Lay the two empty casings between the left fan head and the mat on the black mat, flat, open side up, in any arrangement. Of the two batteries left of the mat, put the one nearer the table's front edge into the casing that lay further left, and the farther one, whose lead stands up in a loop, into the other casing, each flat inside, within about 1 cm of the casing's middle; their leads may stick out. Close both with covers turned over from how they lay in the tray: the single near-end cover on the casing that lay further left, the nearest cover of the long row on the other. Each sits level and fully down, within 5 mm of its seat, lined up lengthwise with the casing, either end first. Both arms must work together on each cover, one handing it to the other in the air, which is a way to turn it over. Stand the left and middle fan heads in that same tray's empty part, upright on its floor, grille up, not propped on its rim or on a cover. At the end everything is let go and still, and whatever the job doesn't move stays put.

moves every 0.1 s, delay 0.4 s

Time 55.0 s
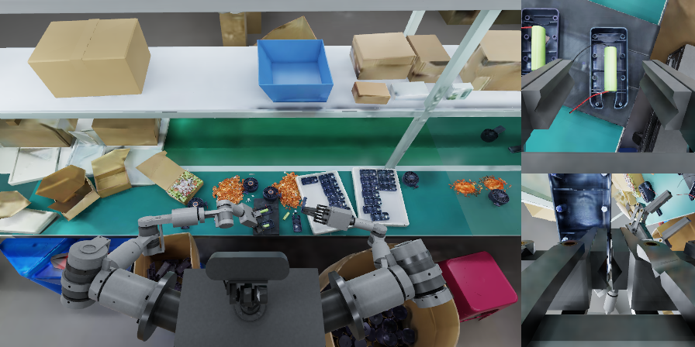C557 R552814398403497525484583447003e623785309 L503847395545588514532499405056e393762357

L550461505464467474500e516512484
L547460509459465473500e518513481
L541461514456466472500e518512480
L533465518456468473500e518511480
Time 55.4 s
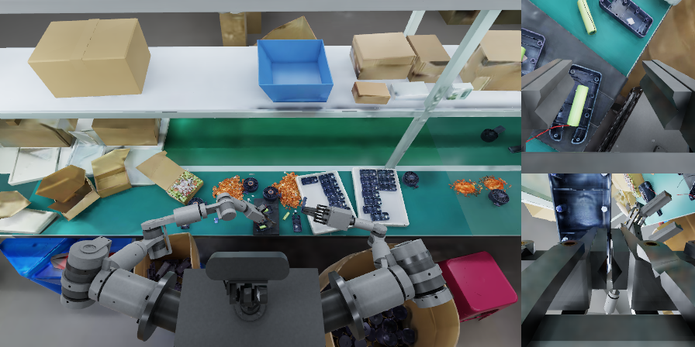C557 R552814398403497525483583447003e623785309 L517839395561579505555463425056e397765354

L523473521459471477500e517510481
L514482519465476481500e514508483
L508489515473483485500e511506486
L504495509484490491500e507503492
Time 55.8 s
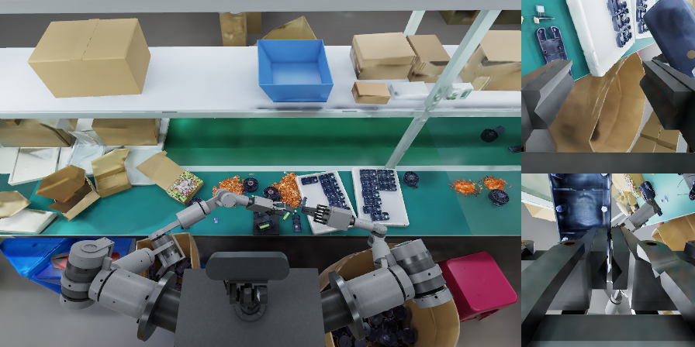C557 R552814398403497525484583447003e623785309 L536822400587550504550413498056e405770346

L502498503494496497500e502501497
hold
hold
hold
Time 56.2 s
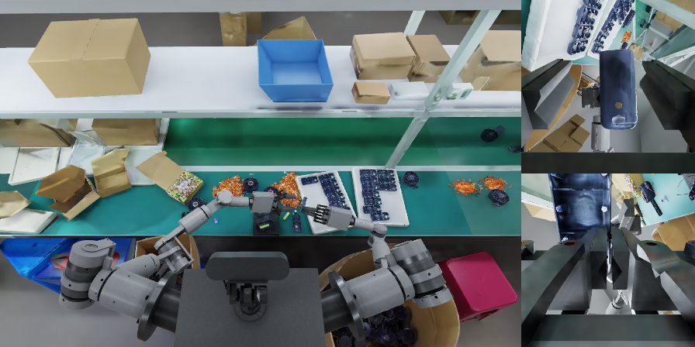C557 R552814398403497525483583447003e623785309 L542815408594530514519416551056e410773340

hold
L506500499
L512499498
L514499498
L514499498501501500500
L514498498e505492509
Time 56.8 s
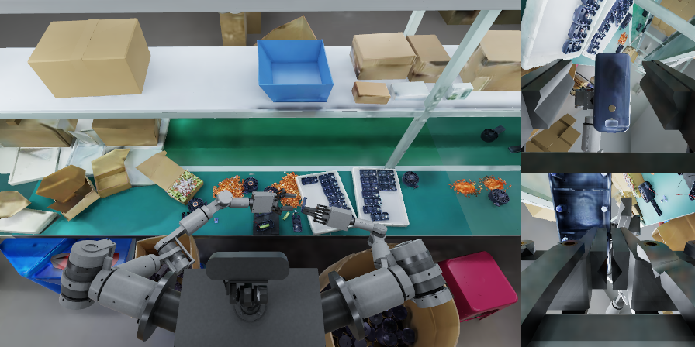C557 R552814398403497525483583447003e623785309 L542815408594529515517418554056e411773339

L514498499e504492510
L513499500
L510498499
L505498499
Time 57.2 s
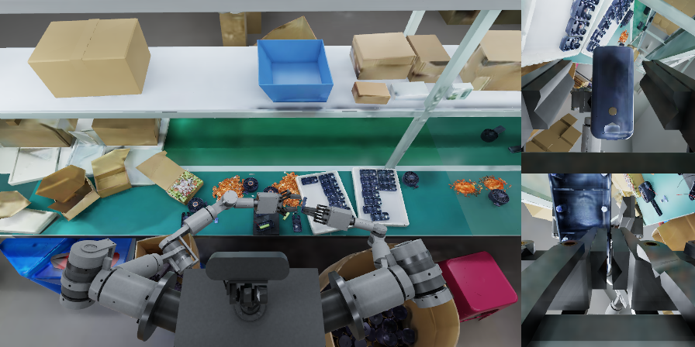C557 R552814398403497525483583447003e623785309 L548814407595529515517418554056e415771340

hold
L500500500501500500495
L500500500501500500495
L500500500500500500495
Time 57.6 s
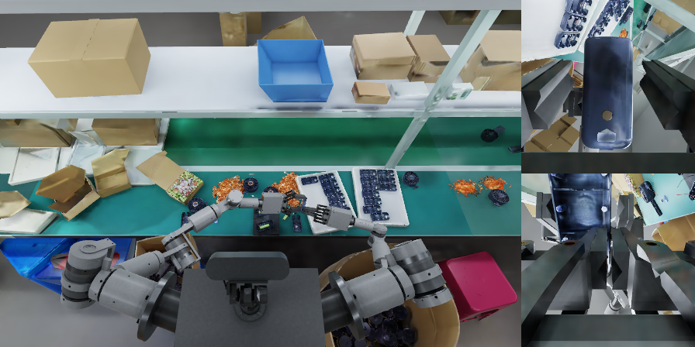C557 R552814398403497525483583447003e623785309 L553814407595529515517417554056e418768343

L500500500500500500489
L500500500500500500495
L500500500500500500489
L500500500500500500489
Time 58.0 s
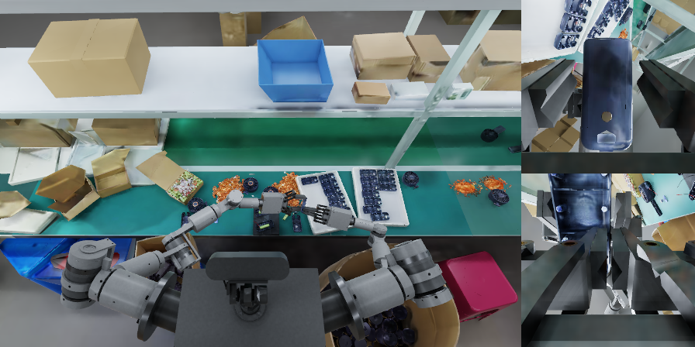C557 R552814398403497525483583447003e623785309 L553814407594529515517417553052e418768343

L500500500500500500495
L500500500500500500490
L500500500500500500495
L500500500500500500495
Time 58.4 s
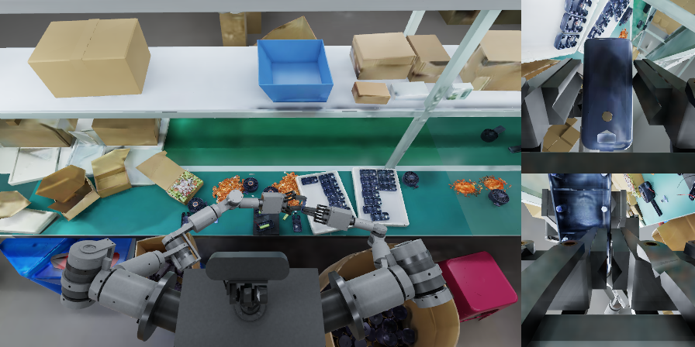C557 R552814398403497526483583447003e623785309 L553814407594529515517417553043e418768343

L500500500500500500495
L500500500500500500505
R500500500500500500514
R499500500500500500514
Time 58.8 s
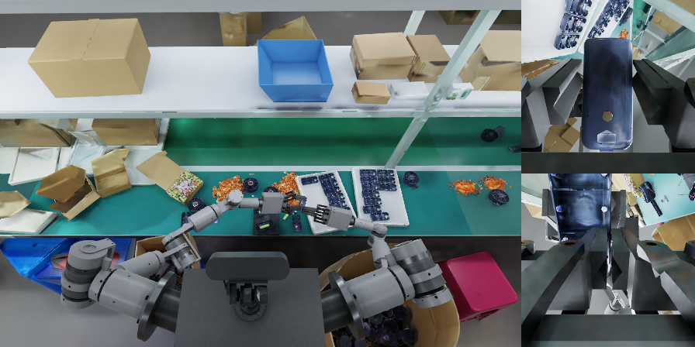C557 R552814398403497526483583447003e623785309 L553814407594529515517417553042e418768343

R500500500500500500511 Le494498506
Le493497508
R507495498 L492494502
R514490496 L485489504
R523474494500500500521 L485480504
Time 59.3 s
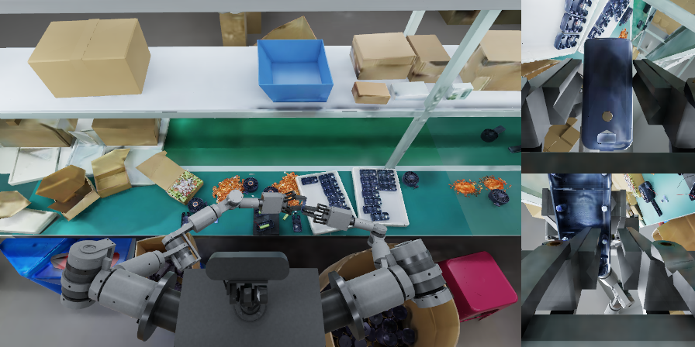C557 R551814398403497526483583447014e623785309 L553814407595529515517417553042e417768343

R529459492500500500521 L488472501
R517476495500500500514 L495484499e480494514
R504496498 L499500497e491495509
L500503496
